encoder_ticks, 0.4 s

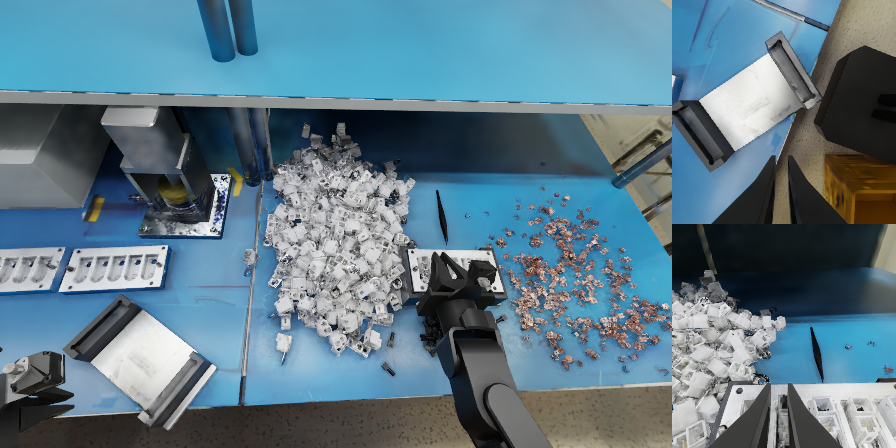R joints -31 27 36 -65 -44 -19 2, 635 -299 78, 97 -4 -22, -5 -100 -3, 12. L joints 56 -47 -65 88 67 -34 -68, 452 205 133, 11 -32 -94, -94 -34 0, 9. Camera 432 -68 553, 50 -10 -86, -7 -99 8
1696,2355,2463,1309,1548,1829,2076,12,2684,1511,1308,3050,2805,1664,1276,9

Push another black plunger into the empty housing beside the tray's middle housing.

1702,2353,2466,1297,1549,1833,2080,11,2684,1511,1308,3050,2805,1664,1276,9
